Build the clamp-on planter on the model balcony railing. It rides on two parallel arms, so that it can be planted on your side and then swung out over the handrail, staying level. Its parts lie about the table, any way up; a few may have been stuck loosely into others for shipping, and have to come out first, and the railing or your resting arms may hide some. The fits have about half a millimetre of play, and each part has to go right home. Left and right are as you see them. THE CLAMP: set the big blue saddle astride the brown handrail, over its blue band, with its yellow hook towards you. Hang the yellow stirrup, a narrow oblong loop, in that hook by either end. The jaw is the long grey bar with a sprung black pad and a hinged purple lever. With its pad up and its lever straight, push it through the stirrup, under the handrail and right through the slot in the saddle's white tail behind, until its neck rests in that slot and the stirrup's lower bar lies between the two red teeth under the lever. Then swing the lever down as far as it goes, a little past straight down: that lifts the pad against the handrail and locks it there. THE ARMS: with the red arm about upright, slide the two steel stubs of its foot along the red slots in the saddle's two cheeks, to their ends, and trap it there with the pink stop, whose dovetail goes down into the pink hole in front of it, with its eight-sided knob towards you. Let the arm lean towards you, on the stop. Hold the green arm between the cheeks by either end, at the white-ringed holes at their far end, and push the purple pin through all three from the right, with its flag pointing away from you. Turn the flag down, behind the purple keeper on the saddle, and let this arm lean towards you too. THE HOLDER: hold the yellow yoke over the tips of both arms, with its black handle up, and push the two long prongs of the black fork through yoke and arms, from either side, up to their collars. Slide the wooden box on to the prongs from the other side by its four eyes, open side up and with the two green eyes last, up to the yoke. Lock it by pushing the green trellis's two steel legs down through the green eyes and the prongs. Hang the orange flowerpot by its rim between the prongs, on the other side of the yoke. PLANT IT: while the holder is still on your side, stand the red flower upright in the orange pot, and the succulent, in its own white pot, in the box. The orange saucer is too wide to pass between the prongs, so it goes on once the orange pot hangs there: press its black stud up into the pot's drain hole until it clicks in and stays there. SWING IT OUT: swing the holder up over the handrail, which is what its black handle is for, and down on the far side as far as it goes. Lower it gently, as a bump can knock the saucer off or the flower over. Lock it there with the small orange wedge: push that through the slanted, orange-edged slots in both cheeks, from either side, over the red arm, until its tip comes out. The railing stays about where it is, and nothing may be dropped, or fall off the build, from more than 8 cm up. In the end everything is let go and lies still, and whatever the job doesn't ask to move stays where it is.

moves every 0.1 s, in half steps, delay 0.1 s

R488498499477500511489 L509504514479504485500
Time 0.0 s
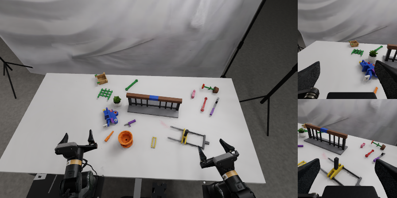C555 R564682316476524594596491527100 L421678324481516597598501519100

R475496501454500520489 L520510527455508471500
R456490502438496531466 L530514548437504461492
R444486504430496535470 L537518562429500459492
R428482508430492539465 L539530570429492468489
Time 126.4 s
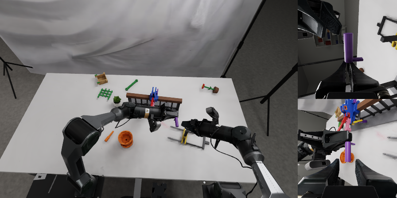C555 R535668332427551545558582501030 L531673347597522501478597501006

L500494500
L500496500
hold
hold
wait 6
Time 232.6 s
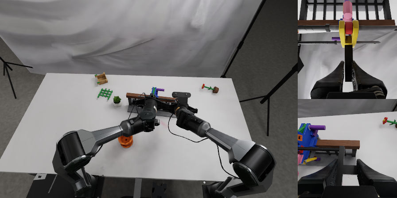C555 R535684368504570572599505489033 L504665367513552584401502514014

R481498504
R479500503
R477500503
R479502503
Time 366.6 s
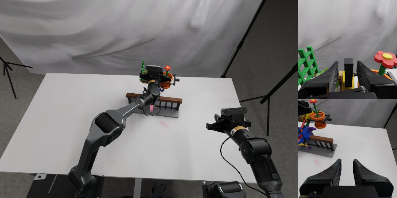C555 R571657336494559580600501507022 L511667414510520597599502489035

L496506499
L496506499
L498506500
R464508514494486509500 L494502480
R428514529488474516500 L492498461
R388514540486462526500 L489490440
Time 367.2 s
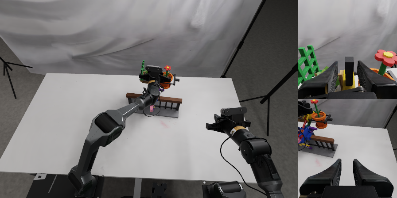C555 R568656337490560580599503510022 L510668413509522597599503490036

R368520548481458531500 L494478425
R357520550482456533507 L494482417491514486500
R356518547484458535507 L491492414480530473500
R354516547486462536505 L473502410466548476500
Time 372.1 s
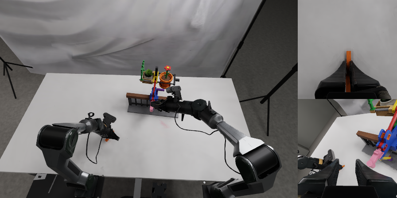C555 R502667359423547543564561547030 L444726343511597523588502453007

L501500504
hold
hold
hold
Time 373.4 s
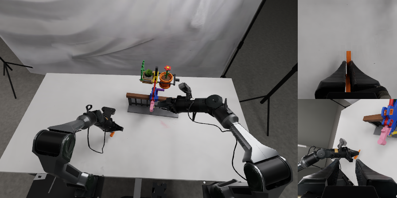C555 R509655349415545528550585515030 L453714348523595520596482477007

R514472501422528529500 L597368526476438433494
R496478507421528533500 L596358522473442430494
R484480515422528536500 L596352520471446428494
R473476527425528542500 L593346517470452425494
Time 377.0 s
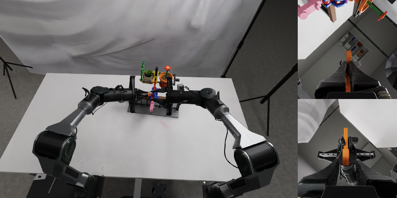C555 R500648360407526526499568426030 L499654363591532526504432573007

R482500508
R482500508
R484500507
R490498506
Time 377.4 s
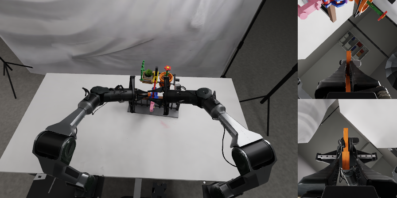C555 R497648360407526526499568426030 L499654363591532526504432573007

R497498505
R499496504
R500496502
R500496502
R500496502502502500470
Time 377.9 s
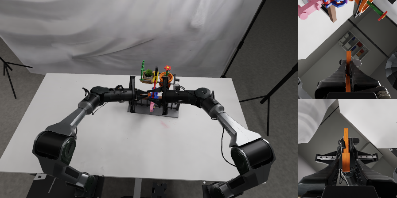C555 R496649361407526526498568426030 L499654363591532526504432573007

R500496502502502498470
R500498502502500498485
R500498500500500500490
R500498500500500500490
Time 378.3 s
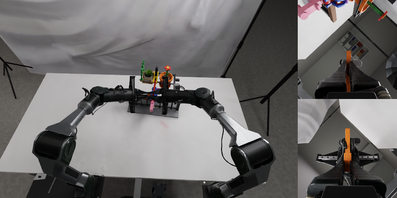C555 R496648361407526527498568427011 L498654363591532526504432573007

R500500500500500500490
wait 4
L500500502500498500514
L500500502500498500514
L500500502500500500510
hold
hold
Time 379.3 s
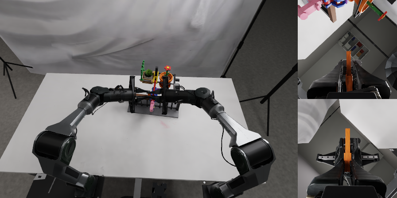C555 R496648361407526527498568427011 L498654363591532526504432573019

hold
L482494496
L463488490
R506508499521492488490 L441494487506500508500
R511514498544482477490 L432508485511500515500
R516524500563474465490 L433546497527502535500
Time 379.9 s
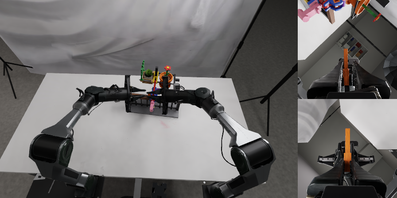C555 R496648361407527527501572430011 L492652363590533528503430571019

R522532501571470459490 L439576509541506552500
R530540505571470457490 L446584512556514562508
R535542508572468455490 L450578513562520563508
R541544511570466454490 L462554506563530557515
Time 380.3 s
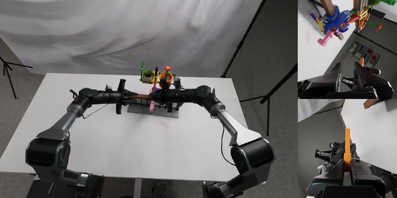C555 R499652361410537525527589464011 L483662364581547534525419553025

R544544512568466452490 L471538500562538553512
R550542513566464451490 L485518493561548547518
R553542512565462449490 L492504488560554542513
R557542513565460449490 L498492489561560538516
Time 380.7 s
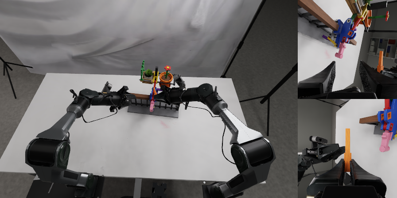C555 R505659362417550525553585505011 L479668364574557535555418516047

R558542515563458449490 L500488490558564536511
R562540518561456448490 L498494500558564536506
R563538519559456448490 L492504506555562537500
R563538520555454447490 L489516520557560538500
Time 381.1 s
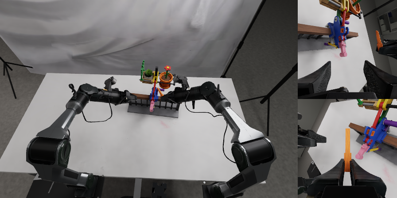C555 R513665363427563527567559545011 L478665363574561529567433469060

R563538522554452444490 L489524528557558538500
R562538526552452444490 L500530537559558536500
R561540530551450446490 L509534543560558534500
R555542539551448446490 L531536544561558530500
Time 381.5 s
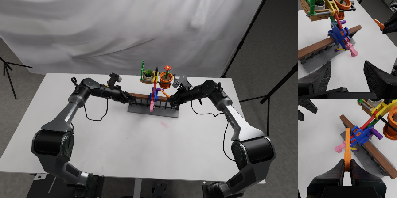C555 R523672366439574529562521576011 L477668368571566526561462431060

R550546550551448446490 L552538541560558524500
R536554566553450448490 L562532533550548515500
R524562575554450451490 L562524524539538509500
R505566577548458460490 L544512516524522503500
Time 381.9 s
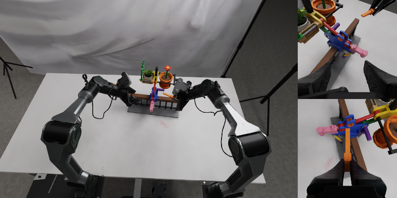C555 R530681373451580535537483591011 L484674374570567524538493408060

R490564572542464469490 L524504510512510501500
R470540549527478481490 L511502507
R458516530516490491490 L509500506
R468500515507498497490 L507500504
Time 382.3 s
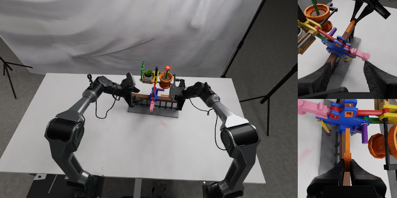C555 R529692382457580542515461591011 L487675375572565524532500405060

R484496509 L507502504
R497500505 L505502503
R503502505 L503502503
R503502505
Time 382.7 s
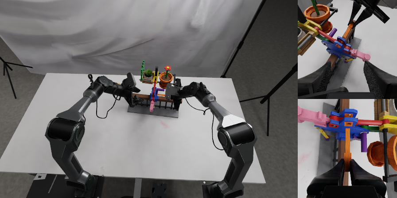C555 R525691383457579543513459590011 L488675375572565524532500405060

R502502502
hold
hold
hold
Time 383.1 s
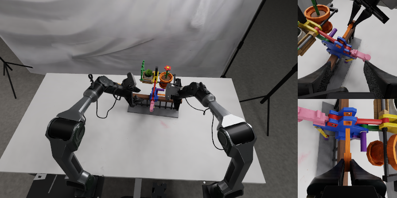C555 R525692384457579543514459590011 L488675375572565525532500405060

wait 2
R496502501
R491502502498498502490
R487504501
R485502501495498503490
R486500497
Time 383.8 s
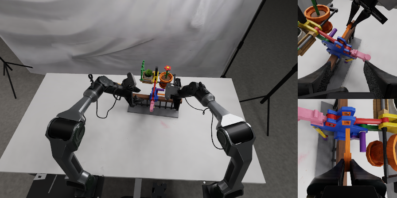C555 R525692385457579543514459590011 L488675375572565525532500405060

R491500496
R493500494
R495502493
R495500493
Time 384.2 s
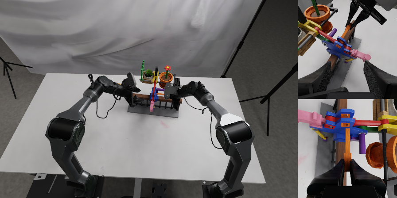C555 R524692385457579543514459590011 L488675375572565525532500405060

R495502493
R495500495
R497500497
hold
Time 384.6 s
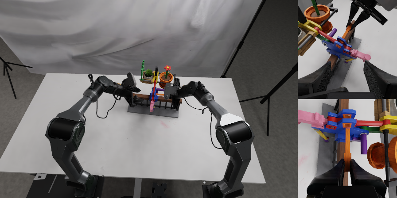C555 R524692384456580541514460591011 L488675375572565525532500405060

hold
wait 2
R498498498
R497498497
R492498498
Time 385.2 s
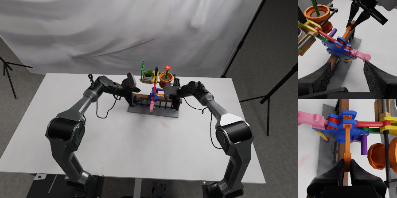C555 R523692384456580541514461591011 L488675375572565525532500405060

R492498498
R492498500
R491498502
R487498503
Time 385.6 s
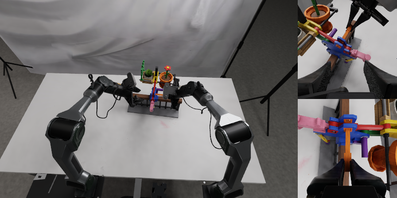C555 R522692384455580541514461591011 L488675375572565525532500405060

R487500503
R487500503
R489500504
R489500504
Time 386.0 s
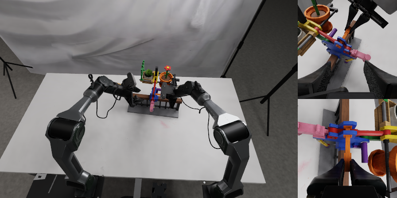C555 R519692384455579541514461591011 L488675375572565525532500405060

R489500504
R487500501
R489500502
R489500504
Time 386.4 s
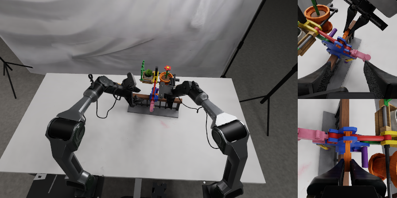C555 R516692385455580541514461591011 L488675375572565525532500405060

R489500504
R489500504
R489500502
R489500504
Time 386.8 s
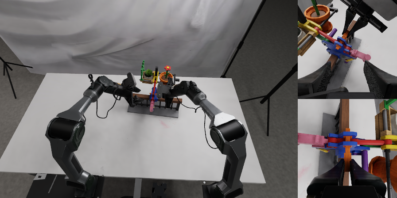C555 R515692385456580541514461591011 L488675375572565525532500405060

R485500503
R485500503
R487500503
R487500503
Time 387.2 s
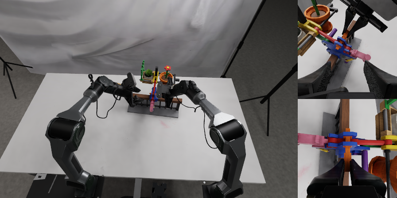C555 R515691385457581540514462591011 L488675375572565525532500405060

R485500503
R487500503
R487500503
R500500500500500500490
hold
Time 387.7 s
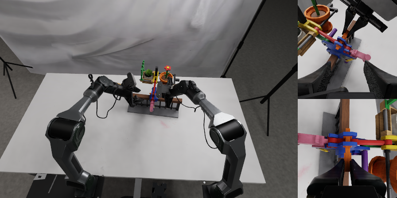C555 R515691385457581540514462591011 L488675375572565525532500405060

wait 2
R496500501
R492500500
R489500502
R487500503
R483500502
R481500502
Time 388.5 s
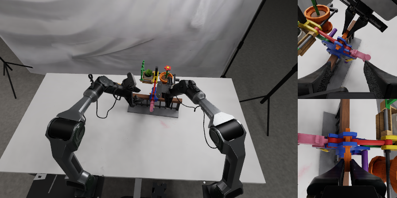C555 R515691385457581540513462592011 L488675375572565525532500405060

R481500504
R481500502
R500500500500500500490
hold
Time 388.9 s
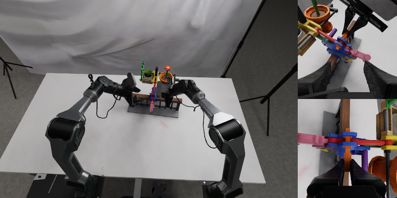C555 R515691385458582539513463592011 L488675375572565525532500405060

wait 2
R498502500502500502490
R498502502503498505490
R500504502505498507490
R500504502506498510490
R498504502505500507490
R496504501503500505490
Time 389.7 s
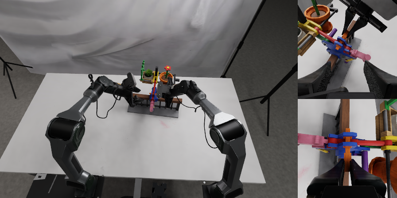C555 R514692385455580540513462591011 L488675375572565525532500405060

R493502503
R489502502
R487502503
R483502502
R485502503
R485502503
R485502503
R485502503
R485502503
R485502503
R485502503
R485502503
R491502502
R498500502500500500490
R498500502500500500518
R496502501500500500518
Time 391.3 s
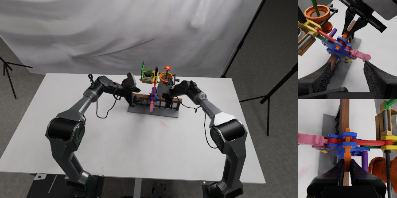C555 R514692385454579540514462591013 L488675375572565525532500405060

R496502501500500500513
R505498503
R509494504
R511494507
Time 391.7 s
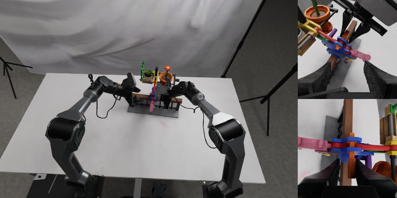C555 R512693384453580539512462592028 L488675375572565525532500405060

R511494507
R519482498
R525468489
R534450477
R539442464
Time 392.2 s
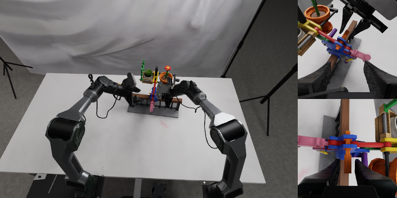C555 R514690385453578541514461591028 L488675375572565525532500405060

R543440456
R545442455
R540452458
R537462463495498497500
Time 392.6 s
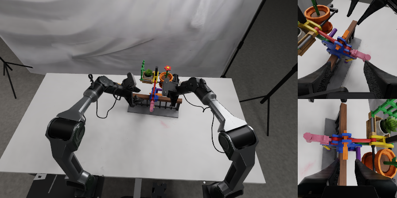C555 R520678380453577542515460591028 L488675375572565525532500405060

R525480473495498497500
R515494481497498497500
R509502488
R507504489
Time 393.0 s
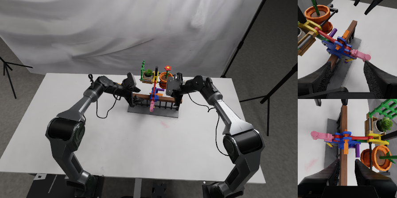C555 R523674377452578541515461591028 L488675375572565525532500405060

R506504491
R506502491
R506502493
R503502495
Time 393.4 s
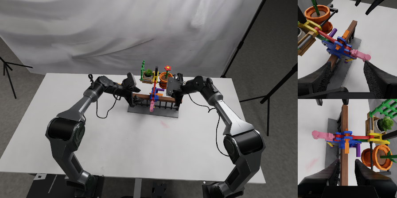C555 R523674377453578541515461591028 L488675375572565525532500405060

R503502497
hold
hold
hold
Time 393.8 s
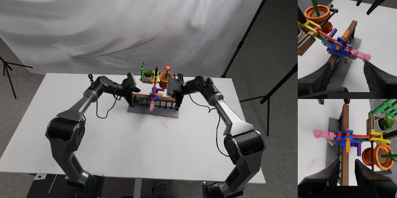C555 R524674376453579540514462591028 L488675375572565525532500405060

hold
hold
hold
hold
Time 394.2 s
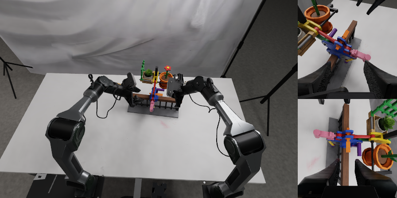C555 R524674376453579540514462591028 L488675375572565525532500405060

hold
hold
hold
hold
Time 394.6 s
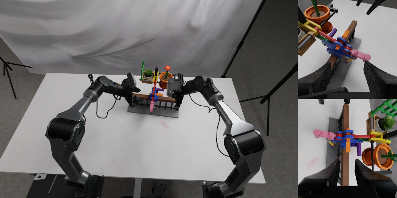C555 R524674376453579540514462591028 L488675375572565525532500405060

hold
hold
hold
hold
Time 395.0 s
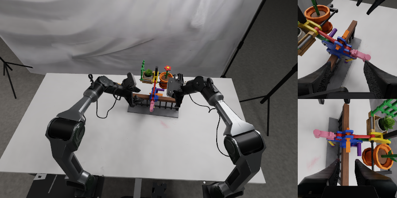C555 R524674376453579540514462591028 L488675375572565525532500405060

done
